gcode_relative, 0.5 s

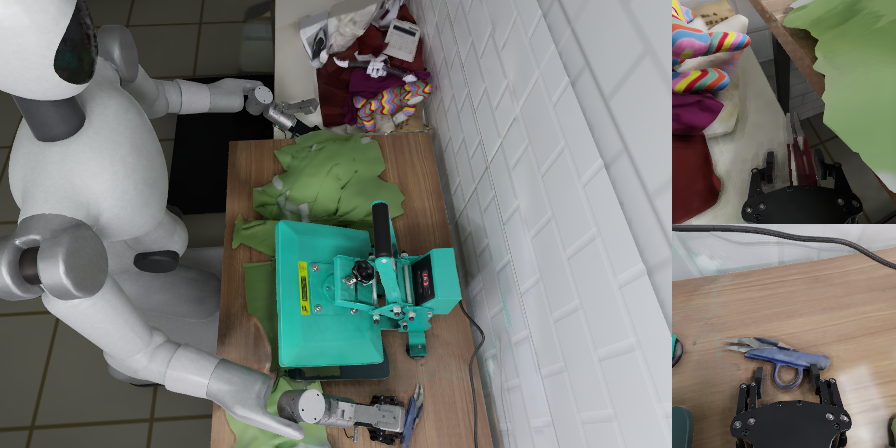R 539 -460 15, 78 -14 -61, -18 -98 0, 56. L 443 379 -93, 77 -31 -55, -36 -93 2, 49. Camera 401 -495 1054, 4 45 -89, 100 -9 0

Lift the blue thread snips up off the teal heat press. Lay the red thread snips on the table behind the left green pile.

T1 G91 G1 X2.4 Y-0.5 Z3.7 A-0.2 B-0.7 C0.0 S55.6
T2 G91 G1 X0.4 Y0.0 Z-1.1 A0.0 B0.0 C0.0 S47.8
